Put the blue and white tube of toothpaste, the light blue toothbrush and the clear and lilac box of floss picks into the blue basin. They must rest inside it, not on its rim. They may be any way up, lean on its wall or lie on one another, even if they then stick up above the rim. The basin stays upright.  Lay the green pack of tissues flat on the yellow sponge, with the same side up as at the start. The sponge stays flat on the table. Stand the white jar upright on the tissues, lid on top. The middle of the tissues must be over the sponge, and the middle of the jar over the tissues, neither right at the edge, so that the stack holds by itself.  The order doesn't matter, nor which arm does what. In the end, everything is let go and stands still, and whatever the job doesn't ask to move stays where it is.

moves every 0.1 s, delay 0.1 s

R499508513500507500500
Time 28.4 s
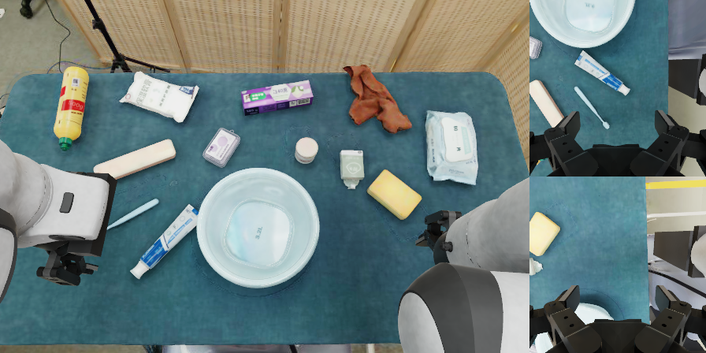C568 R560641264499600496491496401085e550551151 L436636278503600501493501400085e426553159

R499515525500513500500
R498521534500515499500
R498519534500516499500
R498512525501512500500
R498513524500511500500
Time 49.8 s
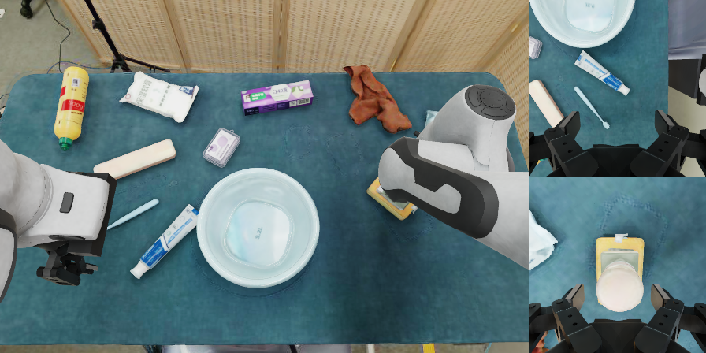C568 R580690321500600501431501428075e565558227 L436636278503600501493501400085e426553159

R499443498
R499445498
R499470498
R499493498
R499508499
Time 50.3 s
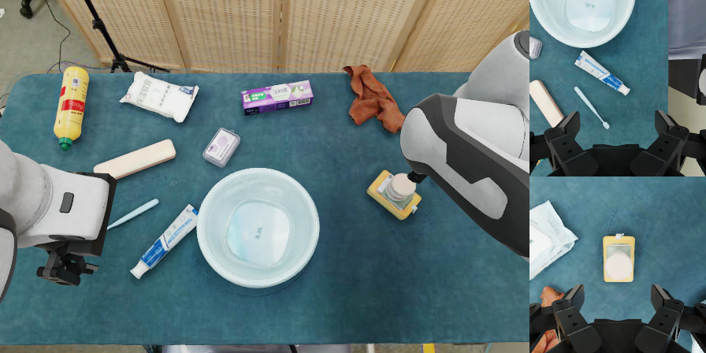C568 R580666320500600500431500428075e561550214 L436636278503600501493501400085e426553159

R500504500
R500498500
hold
R499501499
hold
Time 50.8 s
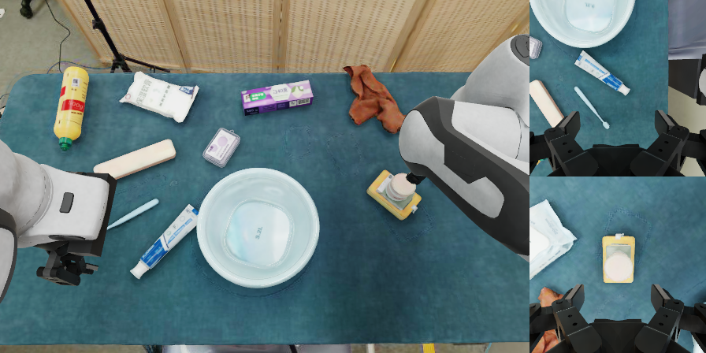C568 R580667320500600500431500428075e561551215 L436636278503600501493501400085e426553159

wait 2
L505508511500495500500
L511515523500491500500
L515521531499490500500
L514519531499490500500
L512516528500490501500
L512517527500489501500
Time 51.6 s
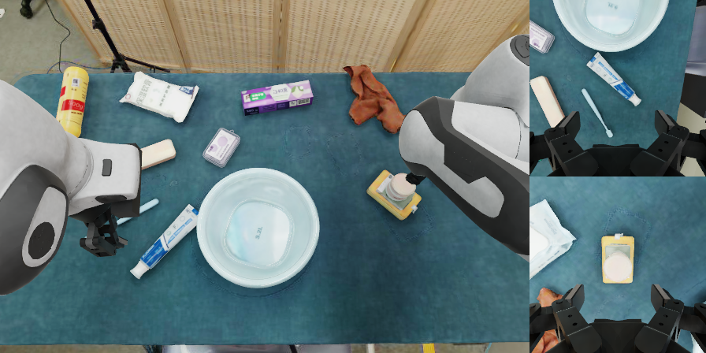C568 R580668320500600500431500428075e561551215 L442644290502600501509501400085e429547175

L513519527500489500500
L513518529500490500500
L513517528500490500500
L513518528499490500500
L512519528499490500500
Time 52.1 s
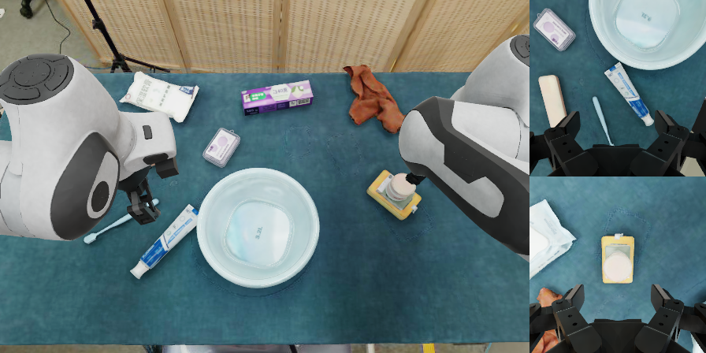C568 R580668320500600500431500428075e561551215 L449654304502600501529500404085e432544194

L512519528500489501500
L513519528500489501500
L512519527500490501500
L511519528500490501500
L512519528500490501500
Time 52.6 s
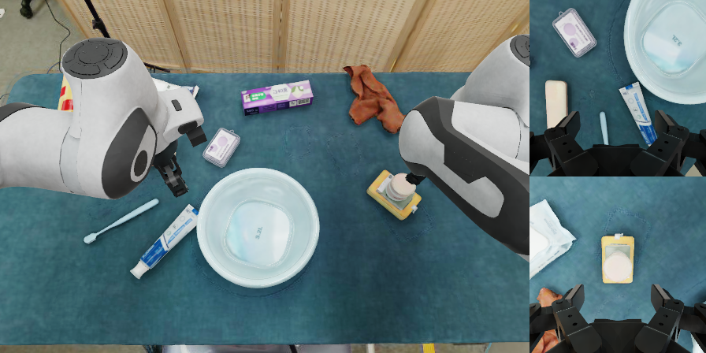C568 R580668320500600500431500428075e561551215 L455663316502600501546500411085e433546212

L513519527500490500500
L512520527500490500500
L512521527500490501500
L512521527499490501500
L512520527499489501500
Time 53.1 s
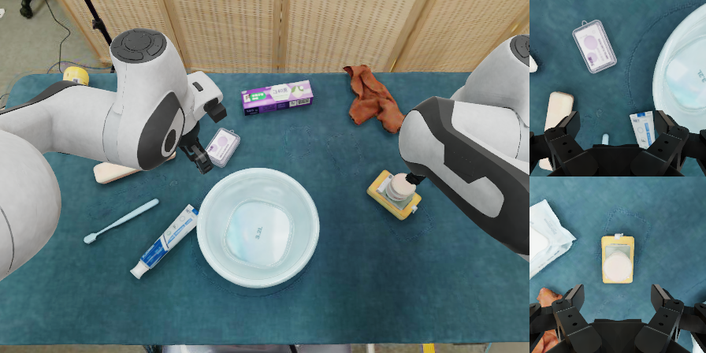C568 R580668320500600500431500428075e561551215 L462675331501600501564500423085e435553231

L511521527500489501500
L511521526500490501500
L512523525500490500500
L510522524500491501500
L506513515500495501500
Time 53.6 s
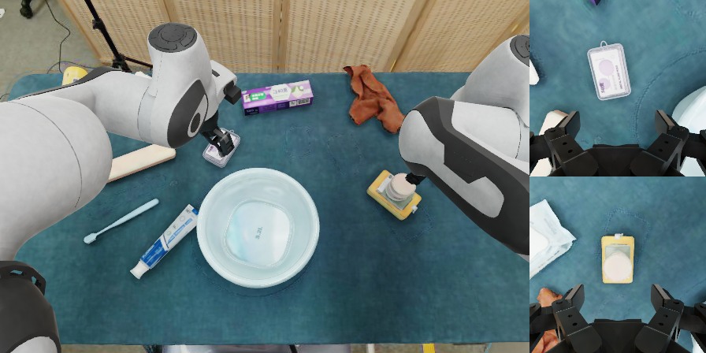C568 R580668320500600500431500428075e561551215 L469686344501600500578499437085e438563246

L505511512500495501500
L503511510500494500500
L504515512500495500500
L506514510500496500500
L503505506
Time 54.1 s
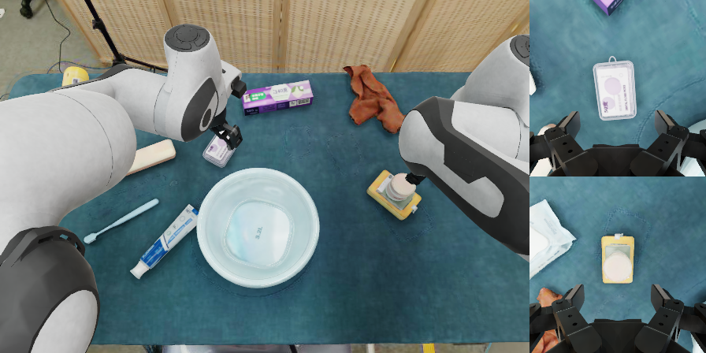C568 R580668320500600500431500428075e561551215 L471693350500600500583500445085e441569253

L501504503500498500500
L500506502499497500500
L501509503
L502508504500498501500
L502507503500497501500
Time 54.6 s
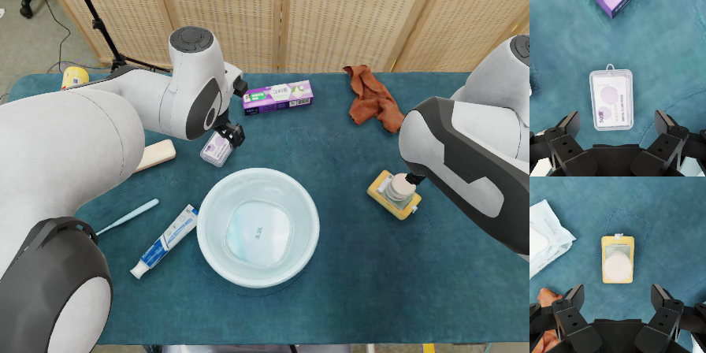C568 R580668320500600500431500428075e561551215 L472696352501600499585499448085e442572255

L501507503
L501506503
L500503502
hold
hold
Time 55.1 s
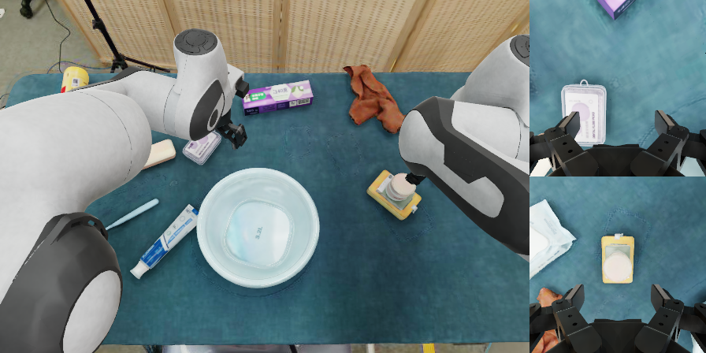C568 R580668320500600500431500428075e561551215 L473698353500600499586500450085e442574257

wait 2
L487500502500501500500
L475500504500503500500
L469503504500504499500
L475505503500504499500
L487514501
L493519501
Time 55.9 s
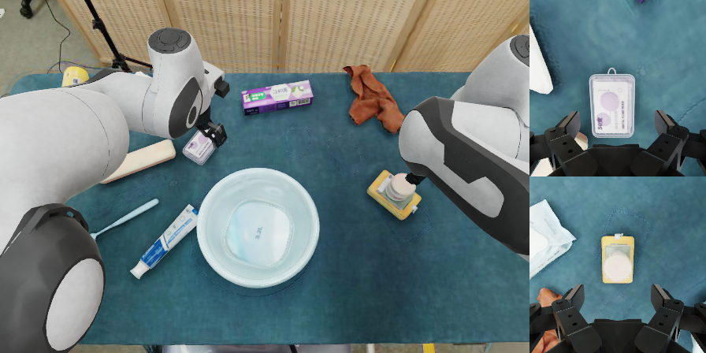C568 R580668320500600500431500428075e561551215 L461699355500600499584500446085e439574257

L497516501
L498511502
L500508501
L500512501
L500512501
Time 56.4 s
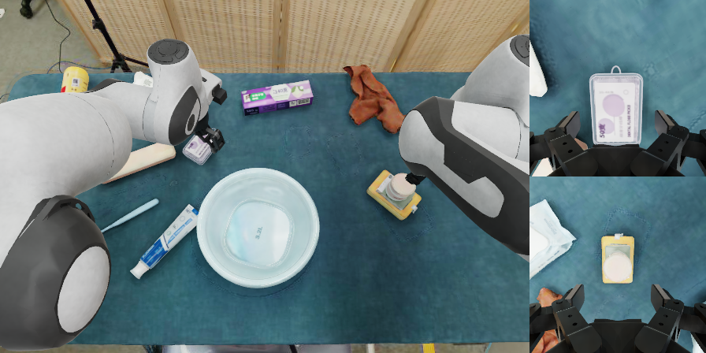C568 R580668320500600500431500428075e561551215 L459707354500600499584500445085e438577260

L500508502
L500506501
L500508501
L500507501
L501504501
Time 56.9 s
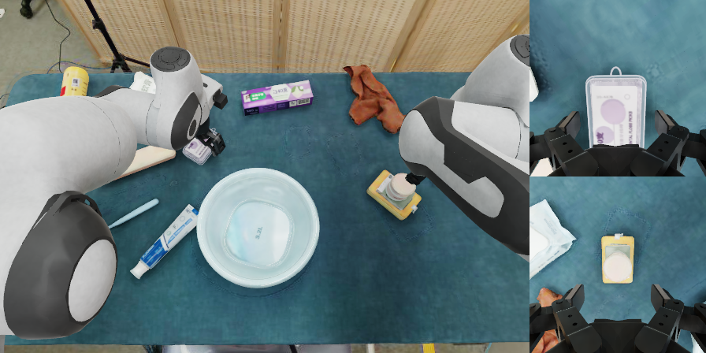C568 R580668320500600500431500428075e561551215 L459711355500600499584499445085e438579262

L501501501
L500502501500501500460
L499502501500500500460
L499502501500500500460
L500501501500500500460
